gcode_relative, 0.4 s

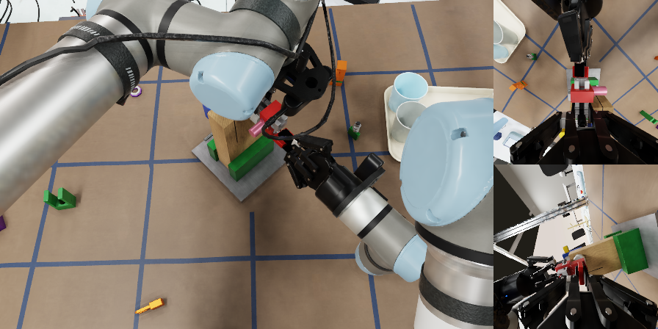R 502 -72 194, 76 65 2, -22 28 -93, 12. L 553 -28 241, 12 11 -99, -67 74 0, 27. Camera 170 -22 809, 41 3 -91, -2 -100 -4

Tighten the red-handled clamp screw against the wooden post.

T1 G91 G1 X0.6 Y1.2 Z0.3 A33.1 B24.9 C8.1 S12.4
T2 G91 G1 X-0.3 Y-0.2 Z-0.1 A0.0 B0.0 C0.0 S0.1
